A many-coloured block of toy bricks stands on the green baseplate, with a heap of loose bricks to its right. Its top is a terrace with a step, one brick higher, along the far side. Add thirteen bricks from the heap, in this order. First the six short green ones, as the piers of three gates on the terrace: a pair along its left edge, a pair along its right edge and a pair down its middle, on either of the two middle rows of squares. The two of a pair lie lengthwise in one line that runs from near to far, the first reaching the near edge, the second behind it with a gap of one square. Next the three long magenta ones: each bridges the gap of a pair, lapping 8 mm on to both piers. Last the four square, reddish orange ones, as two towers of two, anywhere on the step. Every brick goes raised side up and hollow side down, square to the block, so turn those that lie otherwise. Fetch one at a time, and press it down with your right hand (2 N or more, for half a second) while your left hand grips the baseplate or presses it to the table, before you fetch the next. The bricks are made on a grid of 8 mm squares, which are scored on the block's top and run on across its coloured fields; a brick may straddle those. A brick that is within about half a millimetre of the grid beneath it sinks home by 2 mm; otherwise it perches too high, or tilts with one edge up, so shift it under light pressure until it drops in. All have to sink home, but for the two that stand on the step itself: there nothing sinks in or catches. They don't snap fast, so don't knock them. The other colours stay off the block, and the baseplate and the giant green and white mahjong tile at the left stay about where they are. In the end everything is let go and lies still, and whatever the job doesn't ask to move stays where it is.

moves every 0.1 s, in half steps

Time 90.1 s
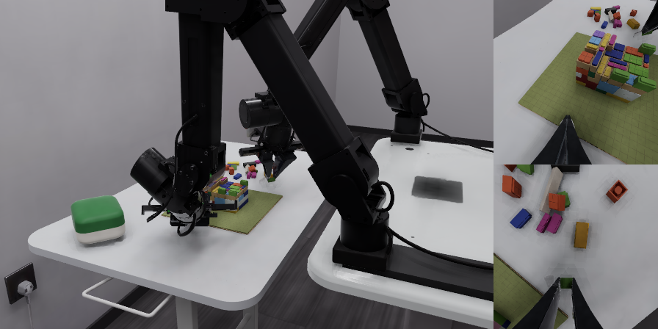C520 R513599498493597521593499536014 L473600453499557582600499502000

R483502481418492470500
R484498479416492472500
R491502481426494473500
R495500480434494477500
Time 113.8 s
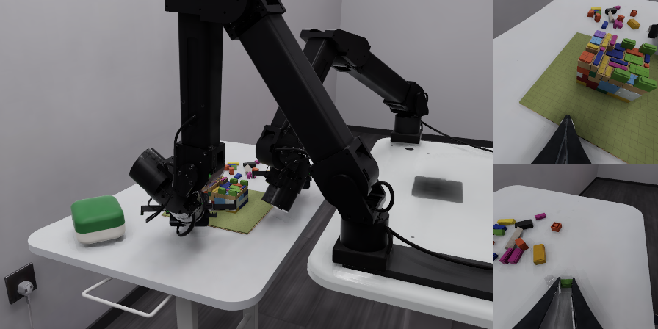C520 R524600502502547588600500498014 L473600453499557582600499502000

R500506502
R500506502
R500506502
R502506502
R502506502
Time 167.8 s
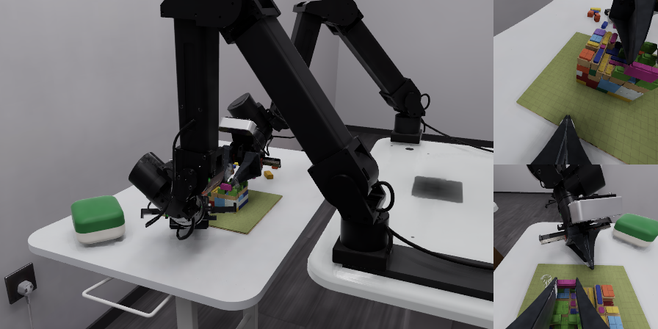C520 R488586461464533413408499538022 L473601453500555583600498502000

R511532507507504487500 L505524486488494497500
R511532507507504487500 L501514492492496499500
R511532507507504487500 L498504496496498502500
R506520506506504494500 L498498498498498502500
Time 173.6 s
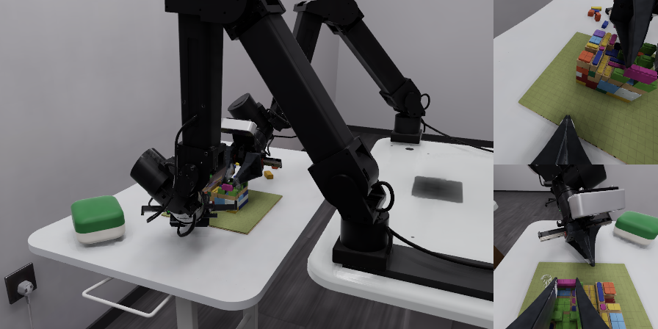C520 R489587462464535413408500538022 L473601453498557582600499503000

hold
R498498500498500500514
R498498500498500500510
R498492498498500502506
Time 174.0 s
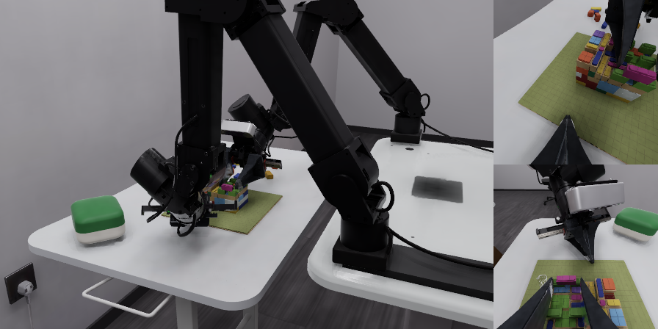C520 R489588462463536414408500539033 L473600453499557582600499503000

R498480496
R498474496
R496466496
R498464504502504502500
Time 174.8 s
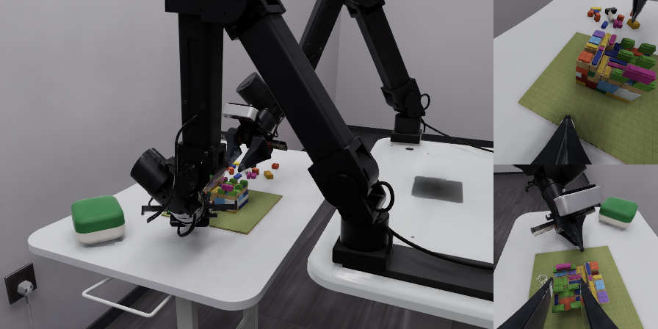C520 R491581471453553430417500556032 L473600453499557582600499503000

R517506593546558465500
R521526601545562455500
R521536603541562449500
R521542603534564445500
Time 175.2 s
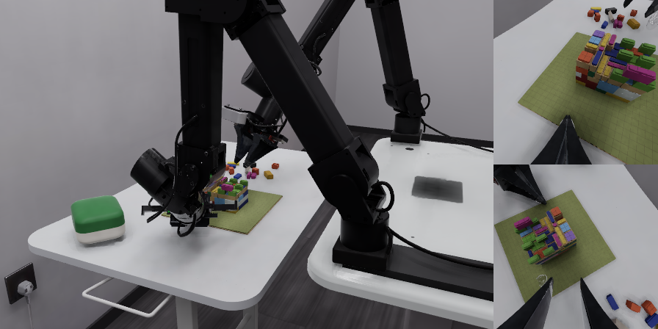C520 R495586490454583469444499583032 L473600453499557582600499503000

R521540603528564444500
R521542599520562444500
R525540592516558445500
R519528567509544457500
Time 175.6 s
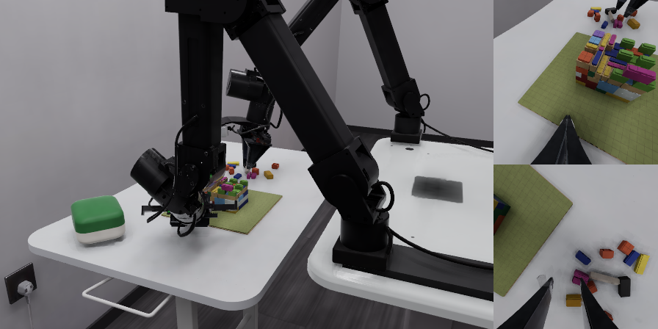C520 R499594509480598496477499597032 L473600453499557582600499503000

R513518545504532470500
R505508520501518486500
R498500504500508496500
R494498496
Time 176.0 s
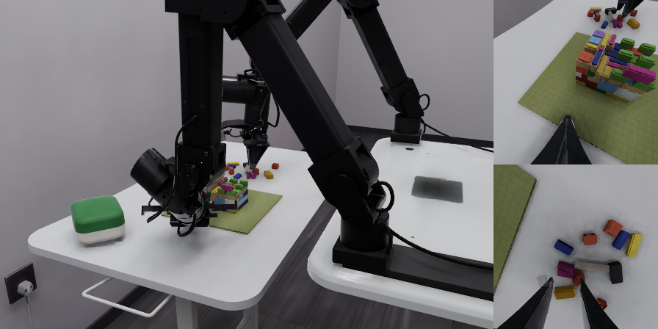C520 R501596513490600500488499599032 L473600453499557582600499503000

R492498497
R492498497
R492498497
R494498496
R496498496
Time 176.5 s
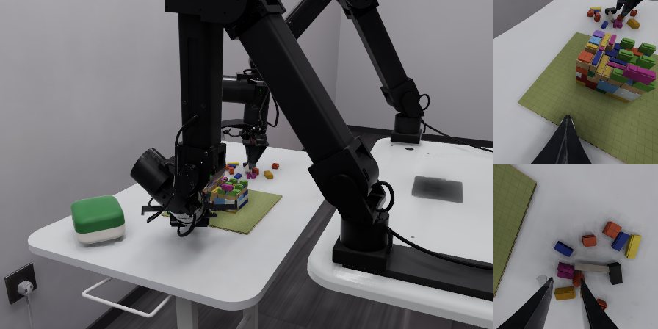C520 R501596513490599500488499599032 L473600453499557582600499503000

R496498496
hold
hold
hold
hold
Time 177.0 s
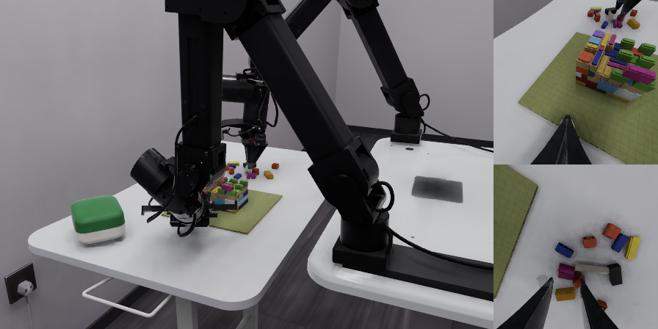C520 R500595513489599500488499599032 L473600453499557582600499503000

R500502496500476500482
R500502494500452500482
R497502490500424500490
R495500488502408500500
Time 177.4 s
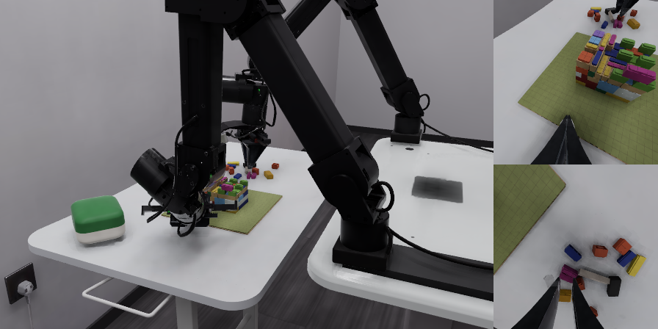C520 R499596511490599496457499590015 L473600453499557582600499503000

R499502486502398500500
R501502488504392500500
R501502488502396498500
R501502488502402498500
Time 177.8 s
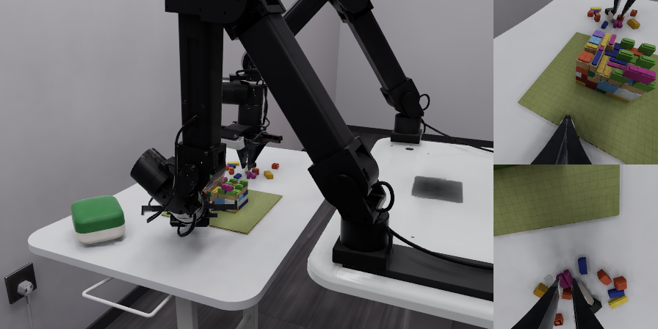C520 R498596509494599491412499548015 L473600453499557582600499503000

R505502490500426498500
R507500491500444498500
R506500496500470498500
R506500496500486498500
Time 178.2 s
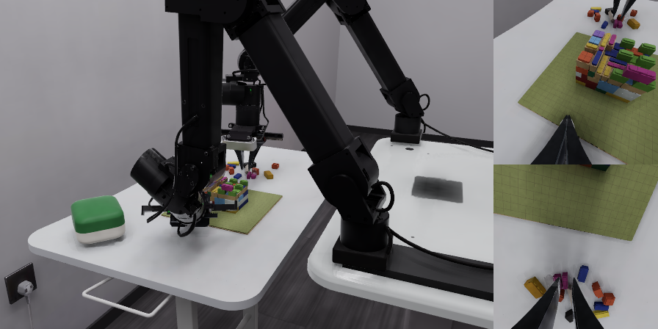C520 R498596508496599490402498520015 L473600453499557582600499503000

R506500498
R506500498
R504500500
R504500500
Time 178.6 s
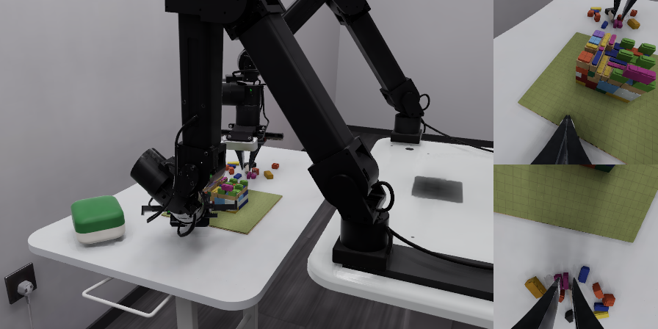C520 R498596508497599490402499519015 L473600453499557582600499503000

hold
hold
hold
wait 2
R500506500514502497500
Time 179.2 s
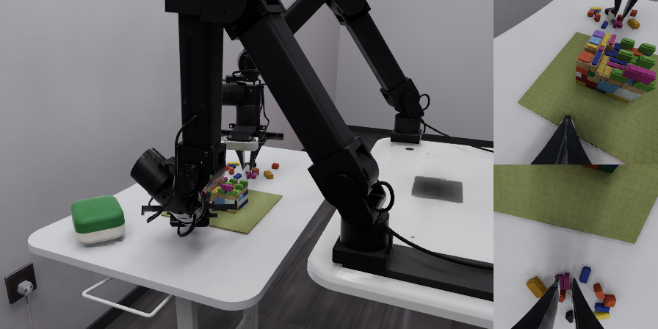C520 R498596508498600491402499518015 L473600453499557582600499503000

R500514500526502494500
R502516502532502494500
R504514506532504494500
R503508508520504499500
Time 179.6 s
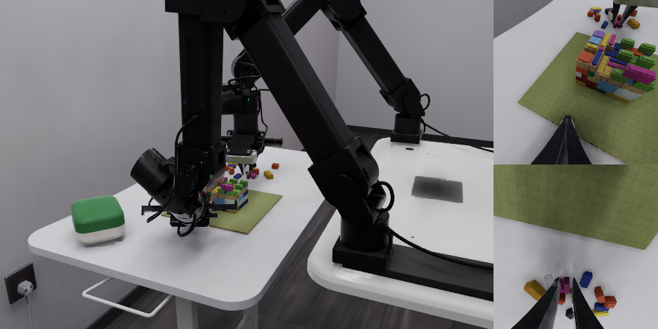C520 R498599507501600507402500518015 L473600453499557582600499503000

R503504508510504499500
R501506508
R500512506
R498514506
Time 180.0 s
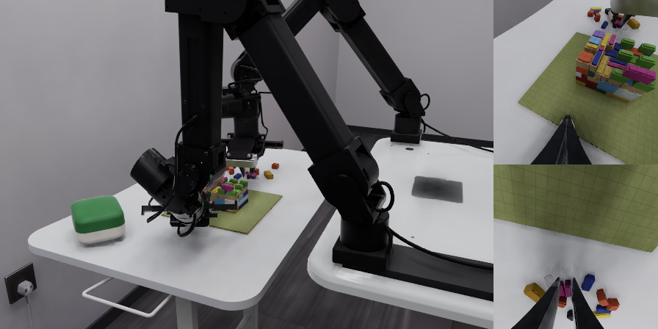C520 R498601507502600508402500518015 L473600453499557582600499503000

R498514506
R501510510
R501506514
R501502514
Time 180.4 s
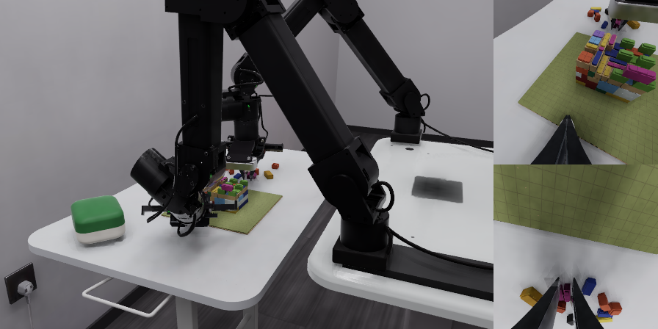C520 R499602508502600508402500519015 L473600453499557582600499503000

R501500516
R501500514
R499498510
R499498510
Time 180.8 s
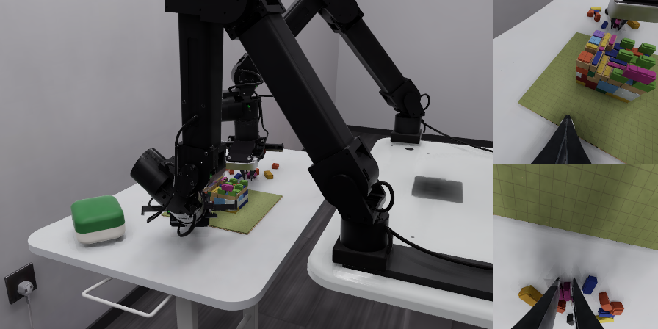C520 R499602509502600508402501519015 L473600453499557582600499503000

R501498508
R499498508
R501498508
R501498508
R498498506
R498498504
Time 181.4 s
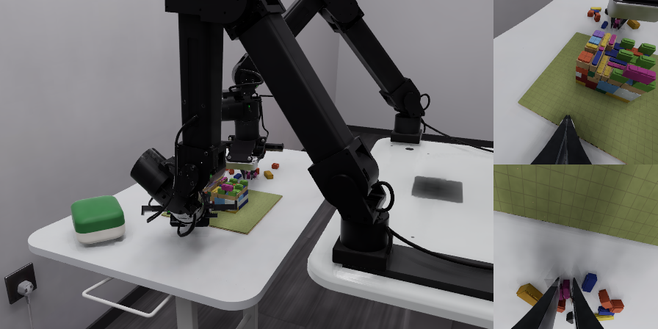C520 R499602510502600510402500519015 L473600453499557582600499503000

hold
hold
hold
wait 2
R500498498500500500490
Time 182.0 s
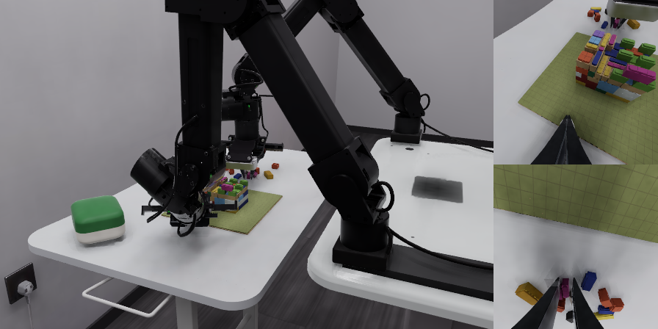C520 R499602510502600510402500519012 L473600453499557582600499503000

R500498498500500500490
hold
hold
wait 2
R500492500
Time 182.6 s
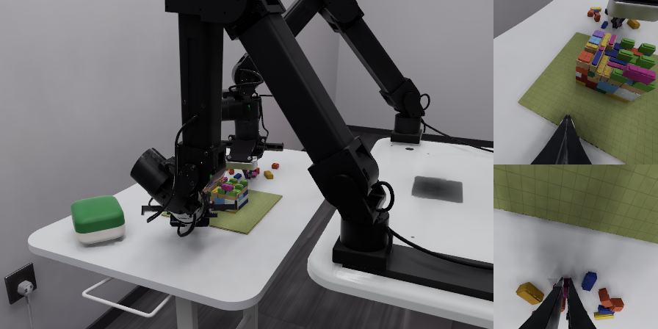C520 R499602510502600510402500519006 L473600453499557582600499503000

R500484500
R502476500
R502470498
R519472491500516500500
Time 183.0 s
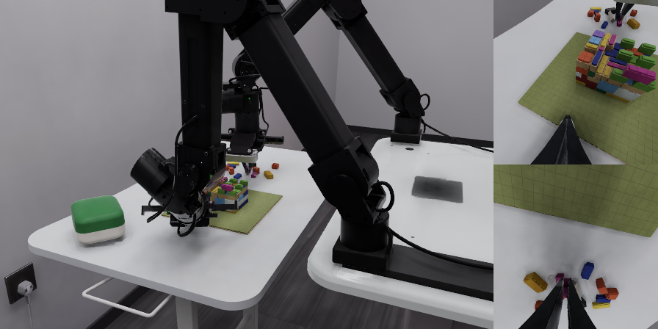C520 R499597510501600510402499520006 L473600453499557582600499503000

R537478481498532500500
R564496465498556498500
R579510456498572498500
R575524457496572500500
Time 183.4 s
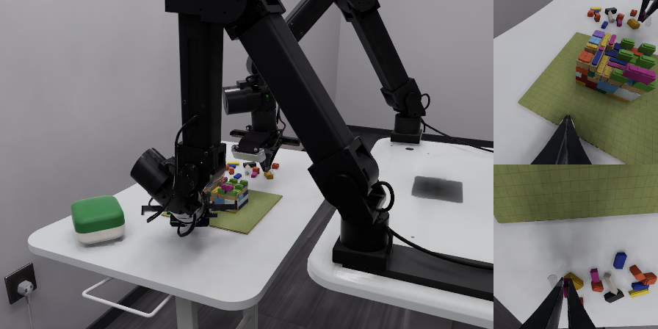C520 R512596504505599510414500550006 L473600453499557582600499503000

R559530462496566502500
R532528476498544502500
R515522485498526502500
R504518496498512502500
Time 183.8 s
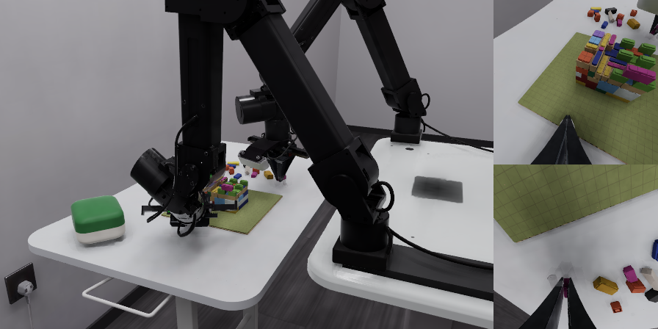C520 R518600500506600508429499570006 L473600453499557582600499503000

R502516498
R500514498
R502512500
R504510500
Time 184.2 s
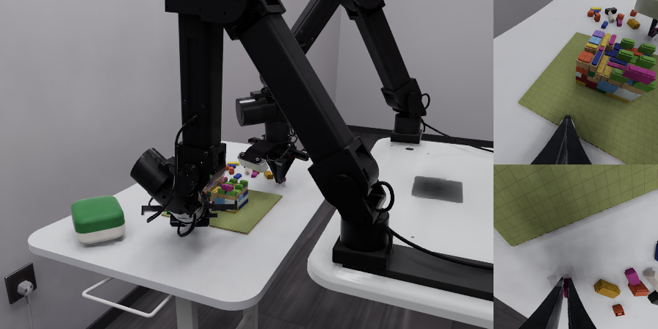C520 R518601500505600507429498571007 L473600453499557582600499503000

R504508500
R504508500
R504508500
R504508500
R502506500
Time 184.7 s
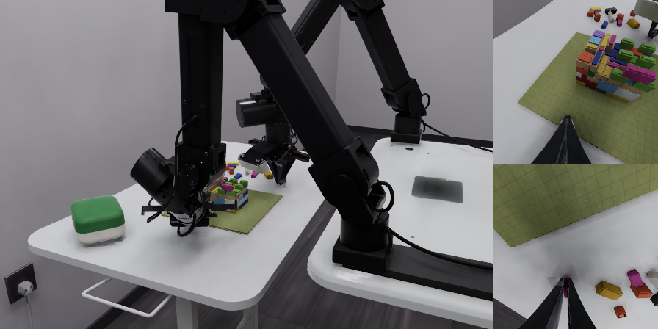C520 R518602500506600507429499571006 L473600453499557582600499503000

hold
hold
hold
hold
R500500500500500500511
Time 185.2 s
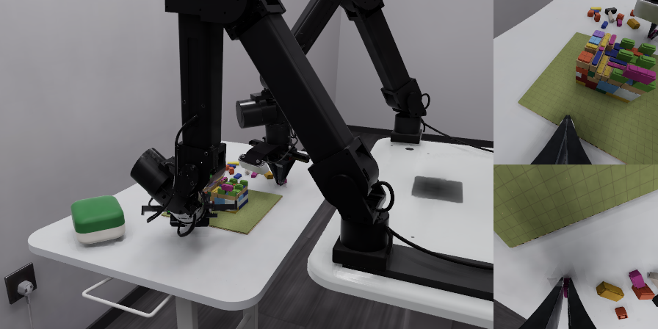C520 R518602500506600507430499571008 L473600453499557582600499503000

R500500500500500500511
R500500500500500500507
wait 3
R500496500
R500492500
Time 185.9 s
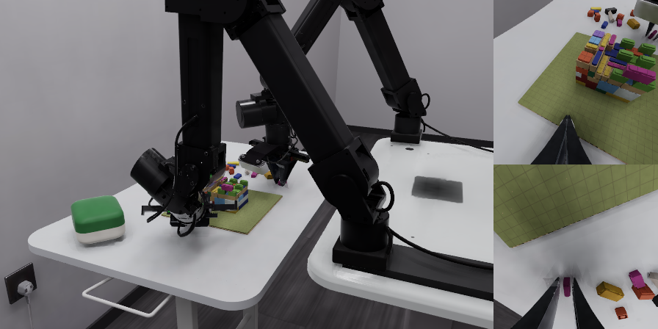C520 R518602500506600507430499571016 L473600453499557582600499503000

R500484500
R500480500
R500478502494500506500
R502478502489500513500
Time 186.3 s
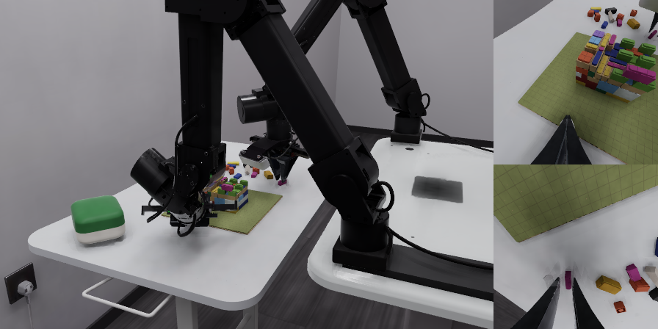C520 R519599500504600505430499571016 L473600453499557582600499503000

R504482504476500526500
R502486506466498536500
R496488504459496543500
R492488503457496547500
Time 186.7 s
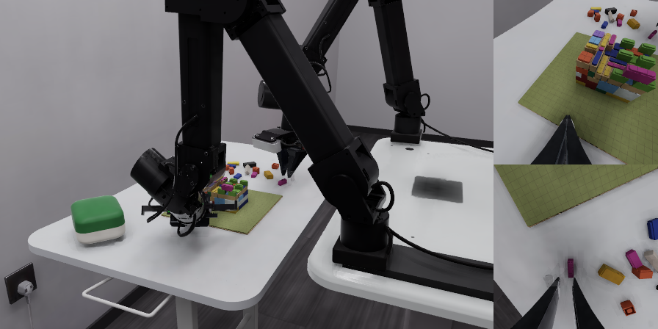C520 R522598502485598484431501573016 L473600453499557582600499503000

R490490499467496538500
R488488497476496532500
R487490493487496519500
R490492495495496510500
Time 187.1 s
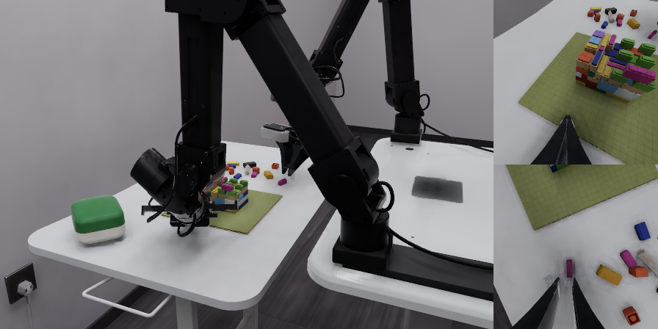C520 R522597503471591472431500572016 L473600453499557582600499503000

R492494497498496506500
R496496496
R496496496
R496496496
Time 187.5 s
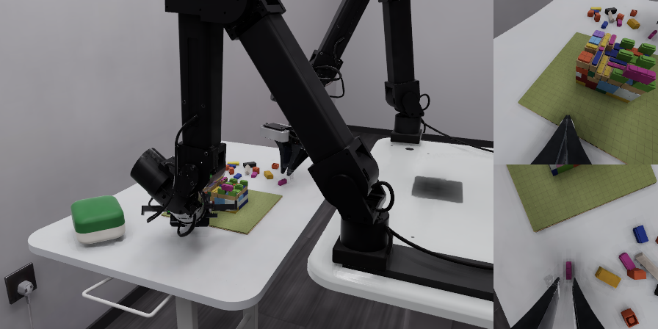C520 R521597502470591471430500572016 L473600453499557582600499503000

R496496498
hold
hold
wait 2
R498508500
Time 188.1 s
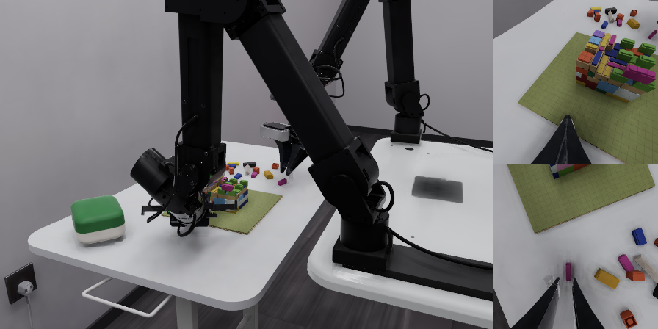C520 R521596502469590471430499571016 L473600453499557582600499503000

R496518500
R496522498
R498520496
R496516496
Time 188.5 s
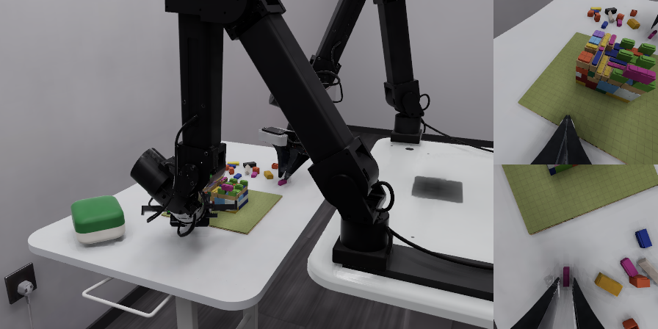C520 R520600502469590470430499571016 L473600453499557582600499503000

R498514496
R498510496
R498506498
R500504500
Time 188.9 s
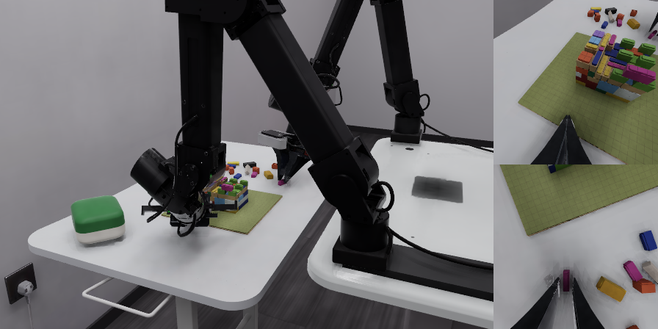C520 R519601501469590470429499571016 L473600453499557582600499502000

hold
hold
hold
hold
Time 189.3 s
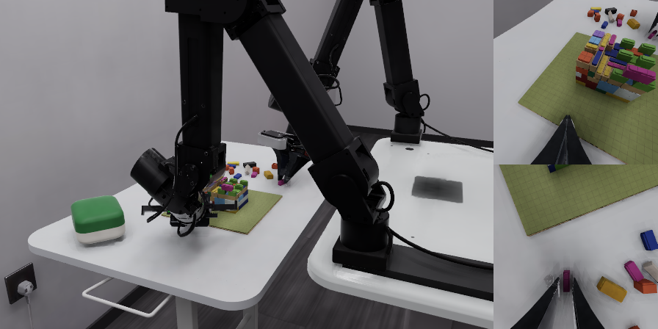C520 R520601501469590470430499571016 L473600453499557582600499502000

hold
hold
R500502500500498500489
R500502500500498500489
hold
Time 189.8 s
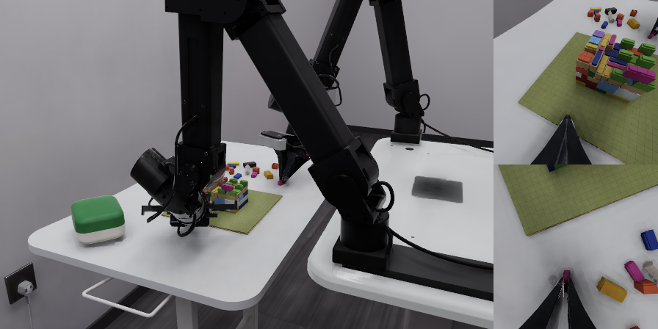C520 R519601501469590470430499571006 L473600453499557582600499502000

hold
hold
hold
R500496500500500500506
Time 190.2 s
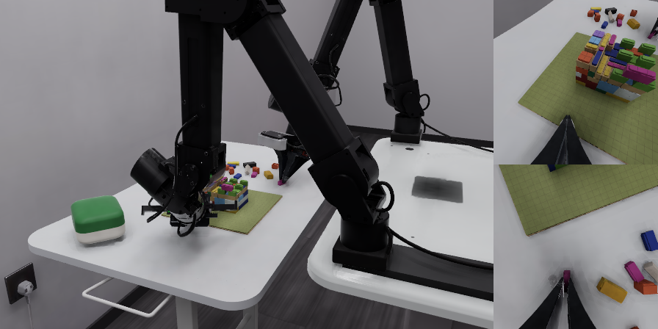C520 R519601501469590470429499571006 L473600453499557582600499503000

R500492500
R498484496500504498500
R493476492500508500500
R480466473500528500500
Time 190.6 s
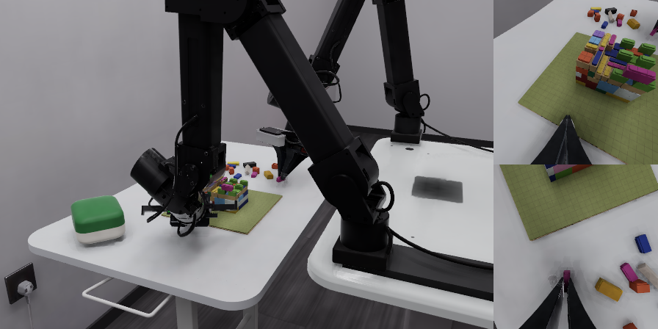C520 R518598500468590472432499573006 L473600453499557582600499502000

R467460458498546498500
R446446440498572498500
R435440430498590498500
R430446421496600498500
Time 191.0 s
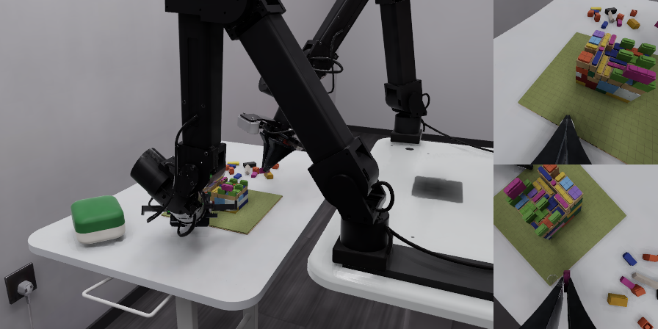C520 R506588485458590486466499594006 L473600453499557582600499502000

R433458425496606496500
R439474436498602494500
R446486446500594496500
R466504468502570496500
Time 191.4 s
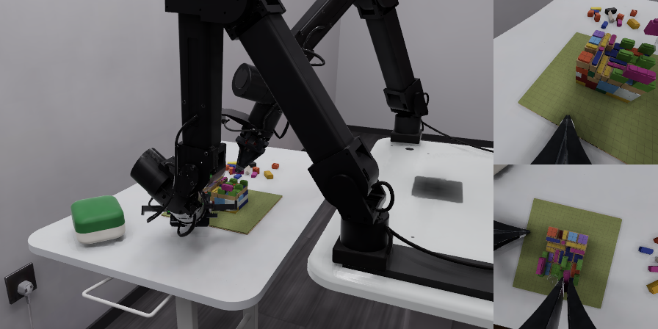C520 R494583470459591508522501598006 L473600453499557582600499502000

R481512483504550498500
R492512501504528500500
R496508506504514502500
R499502508504506504500
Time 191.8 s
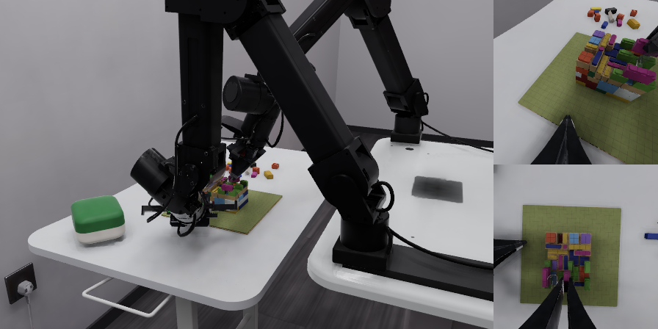C520 R492586468462591515537500593006 L473600453499557582600499502000

R499502508
R498498506
R496496504
R496496504
R496496506
